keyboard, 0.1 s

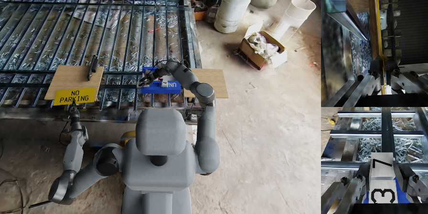R -127 1055 835, -77 64 -2, -2 1 100, 38. L -602 1103 696, -29 -1 96, 0 -100 -1, 3. Camera 1206, 2 86 51, 100 -3 0

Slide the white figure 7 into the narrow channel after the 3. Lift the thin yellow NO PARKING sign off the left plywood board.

R> d10 x38 L> x3
